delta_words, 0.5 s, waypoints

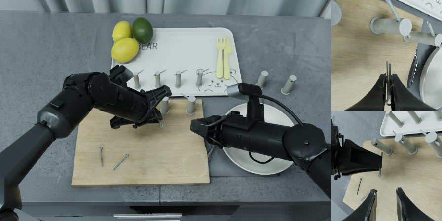R 69 560 297, -71 53 47, 70 63 34, 19. L -25 607 346, 52 82 22, 79 -57 23, 3. Camera 705, 0 86 51, 100 1 0

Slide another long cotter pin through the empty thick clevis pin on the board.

R left 20 down 3 away 8 tipnear 3 cw 3 tipleft 4 close 1 L right 24 up 29 away 3 tipaway 3 ccw 3 tipright 8 close 3
